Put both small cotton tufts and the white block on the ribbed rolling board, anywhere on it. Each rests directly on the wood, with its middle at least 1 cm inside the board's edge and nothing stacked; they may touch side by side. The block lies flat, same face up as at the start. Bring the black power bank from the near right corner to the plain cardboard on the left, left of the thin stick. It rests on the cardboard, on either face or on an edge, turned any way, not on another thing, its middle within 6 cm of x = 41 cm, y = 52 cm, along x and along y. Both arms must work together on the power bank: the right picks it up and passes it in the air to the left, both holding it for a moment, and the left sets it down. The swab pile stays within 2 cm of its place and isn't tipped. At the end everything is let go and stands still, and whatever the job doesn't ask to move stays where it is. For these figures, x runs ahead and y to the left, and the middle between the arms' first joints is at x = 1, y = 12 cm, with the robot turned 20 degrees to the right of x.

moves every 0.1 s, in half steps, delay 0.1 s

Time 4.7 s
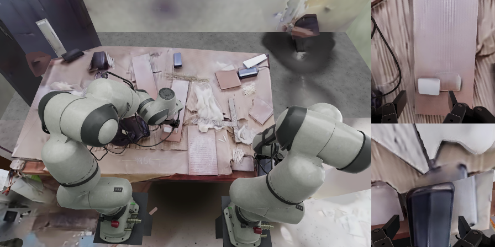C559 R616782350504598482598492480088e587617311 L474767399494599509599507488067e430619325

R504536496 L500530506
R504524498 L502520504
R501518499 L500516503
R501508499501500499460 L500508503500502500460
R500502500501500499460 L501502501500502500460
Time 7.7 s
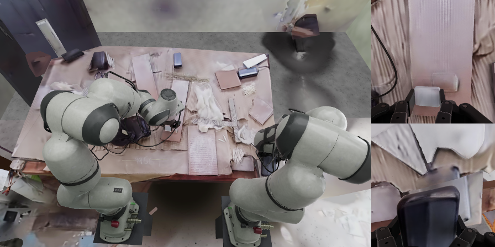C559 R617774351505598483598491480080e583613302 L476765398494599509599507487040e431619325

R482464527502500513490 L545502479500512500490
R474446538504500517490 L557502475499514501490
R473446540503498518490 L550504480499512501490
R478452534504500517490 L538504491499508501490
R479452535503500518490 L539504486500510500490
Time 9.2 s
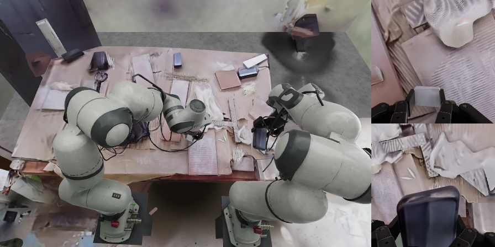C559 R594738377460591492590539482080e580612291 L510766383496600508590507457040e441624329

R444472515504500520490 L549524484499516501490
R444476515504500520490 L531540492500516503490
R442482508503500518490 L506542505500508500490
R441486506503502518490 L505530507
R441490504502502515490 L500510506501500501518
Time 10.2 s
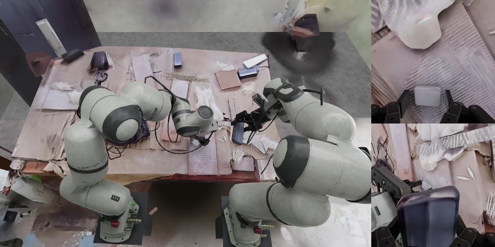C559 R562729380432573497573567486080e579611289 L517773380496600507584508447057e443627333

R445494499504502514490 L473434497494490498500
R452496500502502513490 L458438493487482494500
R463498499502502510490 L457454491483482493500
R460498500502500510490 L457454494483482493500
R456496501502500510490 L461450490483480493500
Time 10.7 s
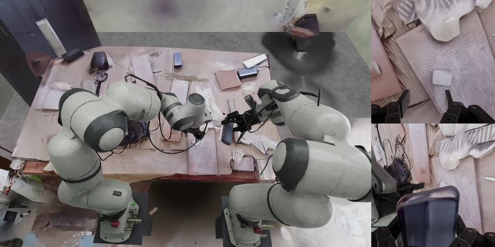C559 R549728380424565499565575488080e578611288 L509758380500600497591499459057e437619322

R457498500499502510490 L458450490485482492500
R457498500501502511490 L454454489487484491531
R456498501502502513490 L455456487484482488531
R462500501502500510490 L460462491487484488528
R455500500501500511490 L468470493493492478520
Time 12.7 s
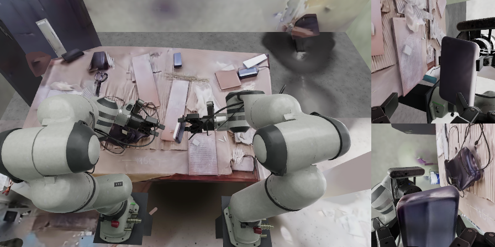C559 R489720379401516503516599497080e569614307 L473725371592538487537407494088e422612300

R442498502501502514490 L470482492496496465500
R453500501501502511490 L473486495497496470500
R465502501501500508490 L480488496496498478500
R480502501 L490492496498500487500
R483502501499500504490 L489494498498500490500
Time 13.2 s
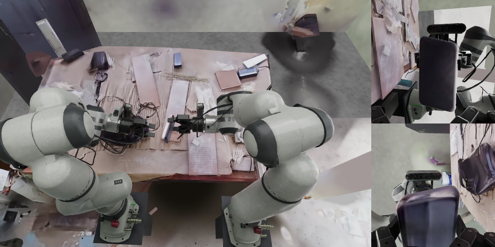C559 R478719379400506503506600500080e565616313 L467721370599514490514401497088e416614310

R483502498499500504490 L490494496498500490500
R480502498498500506490 L486494495498500487500
R483504501 L487498497498500490500
R486502501499500504490 L490498496498500493500
R487502499 L490498496498500493500
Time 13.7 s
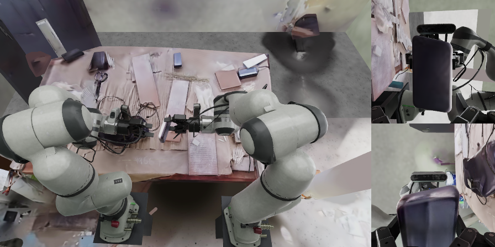C559 R474718379400502503502600500080e563618316 L465720369599505491505400498088e413615314

R484504500499500504490 L490496496498500490500
R489504501 L491500498498500493500
R493504499 L494502498
R500506500 L498502496
R500504500 L498500496
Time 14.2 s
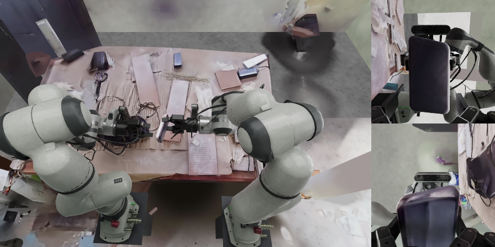C559 R471718379400500503500600500080e562618317 L464719369600500492500400498088e412616317

R500504500 L498502496
R500504500
R500504500
R500504500
R500504500
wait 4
L521500500
L538500499
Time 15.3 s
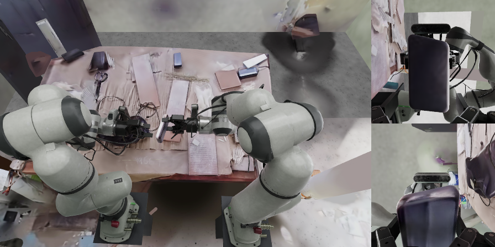C559 R471719379400500503500600500080e562618317 L464719368600500491500400499088e412616316

L541502499499500501500
L530502500
L521500500
L524500500
L523502501
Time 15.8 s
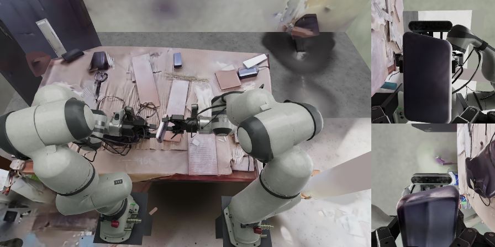C559 R471719379400500503500600499080e562618317 L473719368600501490501400500088e414615315

L517500502
L510500501
L511500499
L513500501
L517500502
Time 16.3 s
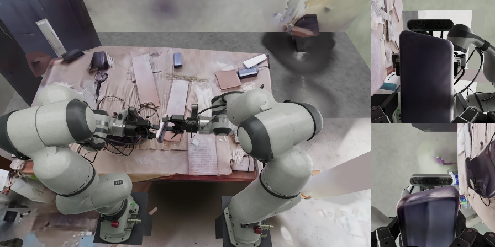C559 R471719379400500503500600499080e562618317 L476719367600501491501400499088e416615315

L511500502500498500460
L504500501500498500460
L500502500500498500460
L501500501500500500460
L500500503500500500460
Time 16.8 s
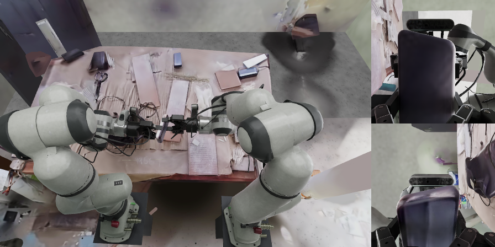C559 R471719379400500503500600499080e562618317 L477719368600501491501400500079e416615315

L500500503500500500460
hold
hold
R501500499500500500514
R501500499500500500509
R501500499500500500509
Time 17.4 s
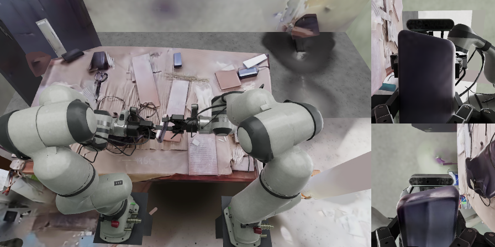C559 R471719379400500503500600499085e563618317 L477720368600501491501400500079e416615315

hold
R521504497 L476496500
R540504498 L452498500
R554504497504498498500 L430506497507504507490
R552506495505496497500 L433510494513510512490
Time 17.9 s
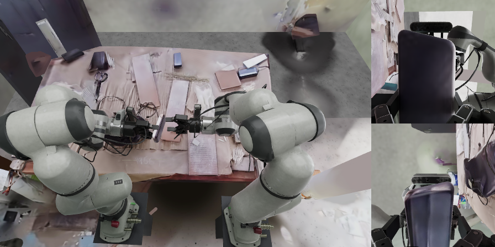C559 R478719379400500503500600500089e564618316 L468720368600503491503400498079e414615315

R548514494511490488500 L439514491519514517490
R549518493517488481500 L436516488521514519490
R551518497520486478460 L431520484521514519490
R549520496519484479460 L433518486521514519490
R549530498519484479460 L434518487521514519490
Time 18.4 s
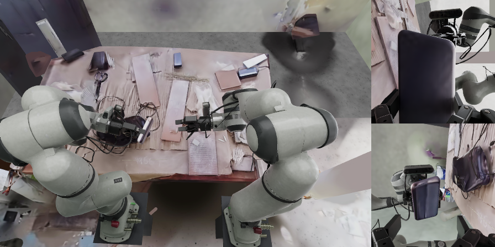C559 R490724378401516494515598516075e568616314 L451725365596522480518404478079e412614312

R550532504520484478460 L435518485521514519490
R548530503520484478461 L434516484521514519490
R550528504520484478470 L434518487521514519490
R551530503520484480480 L434518487521514519490
R551530503519484479489 L434518487521514519490
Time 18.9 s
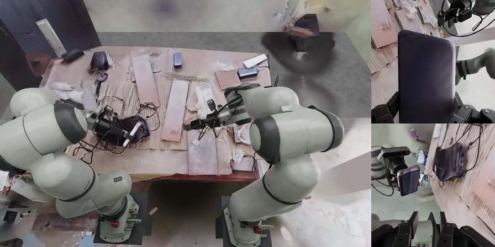C559 R503732379408537485529588537027e570616312 L434730362587543475529415457079e412613307

R550530504520484478500 L433518486521514519490
R549528506520486478500 L434518487521514519490
R548528503519486479500 L434518487521514519490
R551532503519484479500 L434518487521514519490
R551530503520484478500 L435518485521514519490
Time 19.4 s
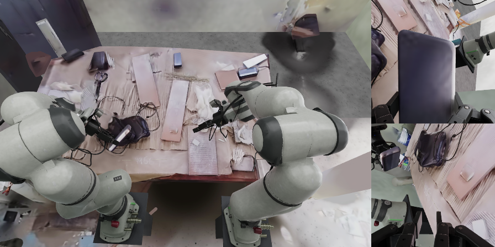C559 R516740380420557482539573556026e571615310 L416736359574562474535431437079e413612301

R550528504521484479500 L435520485521512519490
R550528504521486479500 L435520485524512518490
R551530503519486479500 L434520487524514518490
R551530503520484478500 L435520485522514520490
R550528504520484478500 L436524488521514519490
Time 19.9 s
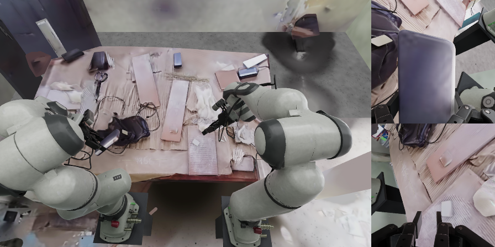C559 R529747382435574484542553574026e572614307 L398741356559578480537452421079e415612295

R550530504520486478500 L438530488522514520490
R548532503520486478500 L440532487522514520490
R548530503520486478500 L445538486524516521490
R548528503520484478500 L448540486524516521490
R548528503520484480500 L450548487524514521490
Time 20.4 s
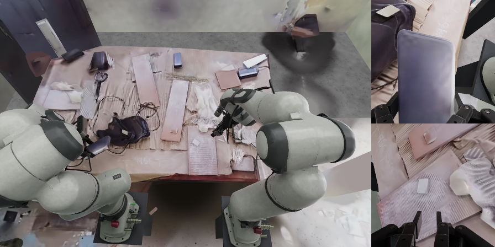C559 R542755384453588492539529587026e572614305 L383750353542590490531476408079e416611291

R550530504520486480500 L452550487524514521490
R546528503519486479500 L460548488521514519490
R538522502516488482500 L468542491516510515490
R528516501512490487500 L476536494513508512490
R517508502507496493500 L486520501510504506490
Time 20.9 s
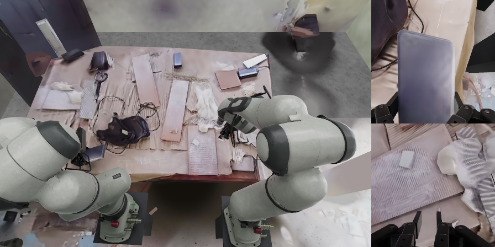C559 R553761385468595502532509594026e572613304 L373761350527596502523496403079e415612290

R514508502505496494500 L493516499509504505490
R514508502507494493500 L492514501509506505490
R517512499507494493500 L487520499507504507490
R511510499505496494500 L493518499506502505490
R510508504504496496500 L490512502506502505490
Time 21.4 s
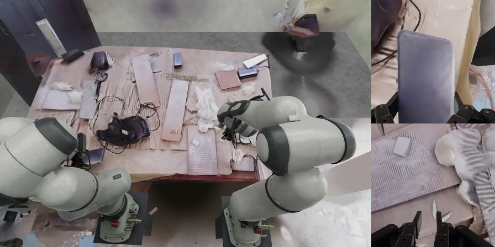C559 R557763385473596505529503596026e572613304 L371766349523597507520502402079e413612293

R510508504504496496500 L492510501506504505490
R510508501504496496500 L493512499506504505490
R510508501505498494500 L494514500504502504490
R506506500 L496508502
L496502502
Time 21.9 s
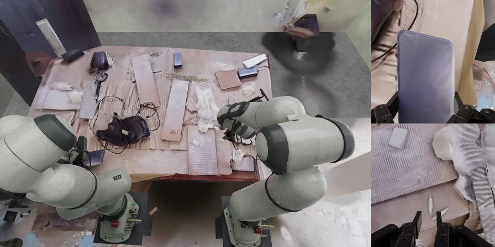C559 R559764386476597508527498596026e572614305 L369769349520597510518506402079e411612295

L497498503
hold
hold
R495520503 L502516504
R489538504 L503534505
R486554504500498500500 L500548506
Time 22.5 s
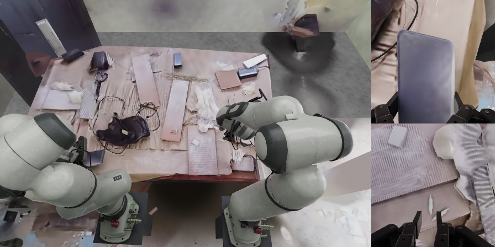C559 R558768386476597508527499596026e570615308 L370772349521597510518506402079e409613299

R486554506 L498548509
R489540506 L498532509
R492530506 L499522504
R495518503 L499514501
R497514503 L499512501
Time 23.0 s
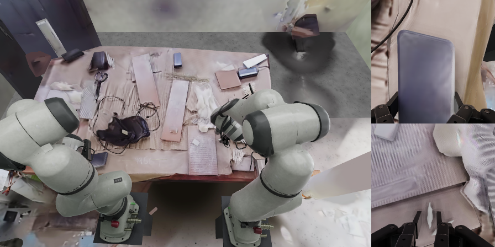C559 R555778386476597508527499596026e566619320 L370780350520597510518506402079e405616312

R499508501500498500474 L497508503501500501514
R499502501500498500474 L496502502501500501510
R500498503500500500478 L497500500501500501510
R500498500500500500488 L500500500501502501505
R500498500500500500493 L500476497
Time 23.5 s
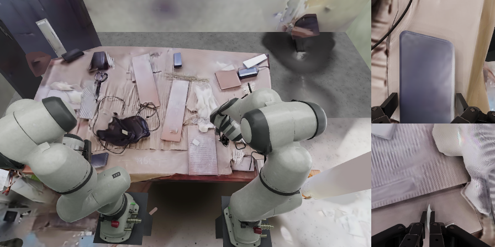C559 R555779387476597508526499596007e566620321 L370781351520597510517507402088e405616310

R501500499500498500493 L495454493
R497486500500498500494 L493432499
R493476499 L490434502
R491470498 L488444505
R497480495 L493464502
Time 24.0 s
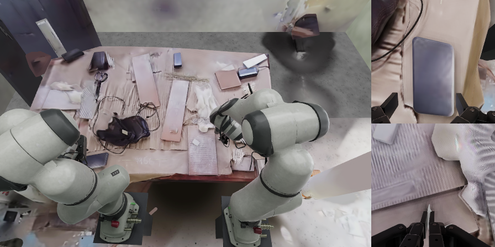C559 R554775387476597508526498597007e567618317 L368766352520597511517508402088e413612297

R493468496 L488452508
R486446498 L478430515
R486454498 L484444512
R498484493 L497482500
R507510495 L504516496
